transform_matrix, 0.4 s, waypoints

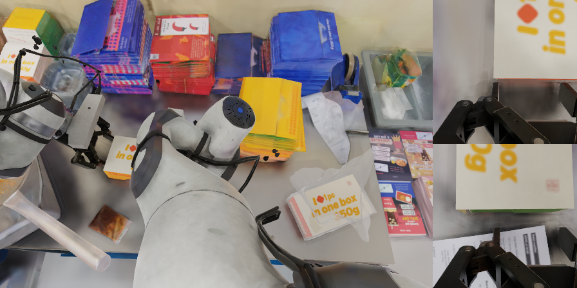R 425 98 14, 5 38 -92, 99 -12 0, 71. L 442 310 18, -3 -41 -91, -99 10 -2, 72. Camera 152 3 753, 41 1 -91, 4 -100 1
right matrix: 0.106 0.993 0.048 0.425 0.917 -0.117 0.382 0.098 0.385 0.003 -0.923 0.014; gripper: 0.071
left matrix: -0.101 -0.995 -0.027 0.442 -0.905 0.103 -0.413 0.310 0.413 -0.017 -0.910 0.018; gripper: 0.072

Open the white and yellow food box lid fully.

right matrix: 0.099 0.994 0.039 0.419 0.908 -0.106 0.405 0.093 0.407 -0.005 -0.914 0.018
left matrix: -0.096 -0.994 -0.048 0.444 -0.911 0.107 -0.399 0.322 0.402 0.005 -0.916 0.017
